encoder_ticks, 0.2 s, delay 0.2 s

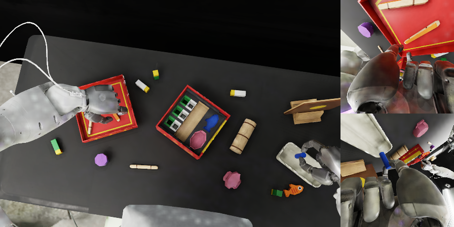R joints 108 -74 -61 95 -69 -32 15, 378 -338 117, 11 48 -87, -98 22 -1, 13, tips -45 -84 192, -43 -104 193, -26 -77 96, -8 -80 90, 10 -87 79. L joints 110 -49 -62 81 -101 -27 29, 397 255 75, -9 -10 -99, 70 -71 0, 20, tips -45 81 192, -44 109 192, -25 79 99, -6 81 93, 14 87 84. Camera 257 46 1030, 19 3 -98, 18 -98 0
3277,1210,1357,3126,1259,1682,2218,13,-45,-84,192,-43,-104,193,-26,-77,96,-8,-80,90,10,-87,79,3304,1493,1340,2967,903,1738,2373,20,-45,81,192,-44,109,192,-25,79,99,-6,81,93,14,87,84

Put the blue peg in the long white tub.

3283,1192,1344,3126,1263,1678,2231,0,-45,-83,193,-43,-104,193,-26,-77,96,-8,-80,90,10,-87,79,3304,1493,1340,2967,903,1738,2373,22,-45,81,192,-44,108,192,-25,79,99,-6,81,93,14,87,84
